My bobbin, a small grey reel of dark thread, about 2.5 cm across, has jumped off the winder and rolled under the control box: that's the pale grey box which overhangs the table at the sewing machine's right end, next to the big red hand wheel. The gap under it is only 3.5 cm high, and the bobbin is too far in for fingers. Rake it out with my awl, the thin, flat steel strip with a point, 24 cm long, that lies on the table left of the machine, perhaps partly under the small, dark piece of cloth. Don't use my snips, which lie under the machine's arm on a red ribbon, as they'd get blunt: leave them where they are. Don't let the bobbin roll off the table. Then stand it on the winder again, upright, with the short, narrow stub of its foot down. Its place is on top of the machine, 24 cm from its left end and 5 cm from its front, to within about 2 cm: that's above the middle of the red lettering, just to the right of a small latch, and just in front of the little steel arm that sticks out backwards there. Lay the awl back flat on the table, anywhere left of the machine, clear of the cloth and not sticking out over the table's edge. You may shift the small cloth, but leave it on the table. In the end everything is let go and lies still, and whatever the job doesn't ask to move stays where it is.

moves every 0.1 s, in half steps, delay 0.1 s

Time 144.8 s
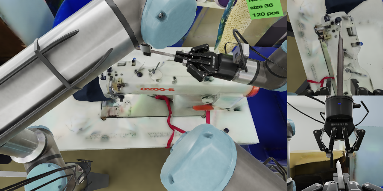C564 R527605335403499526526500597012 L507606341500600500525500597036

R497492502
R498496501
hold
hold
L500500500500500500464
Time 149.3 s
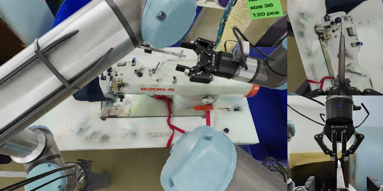C564 R526604335403499526526500597088 L507606341500600500525500597011

L440656712500488500490
L444640689500488500490
L395690739500486500490
L411648681500488500490
L349702725498484501490
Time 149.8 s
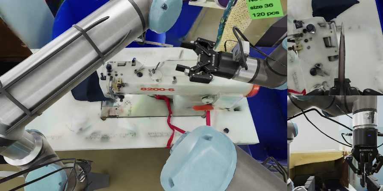C564 R526604335403499526526500597088 L500625367500600500520500598011

L373658671498488501490
L398620625498492501490
L335672657500488500490
L366636619500490500490
L277708657500486500490
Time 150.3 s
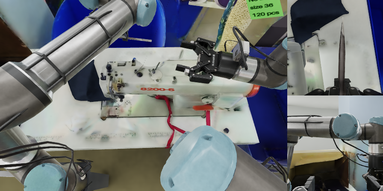C564 R526604335403499526526500597088 L481648393500600500514500599011

L315668620500488500490
L354628587500490500490
L294670593500488500490
L337634567500490500490
L263686572498488501490
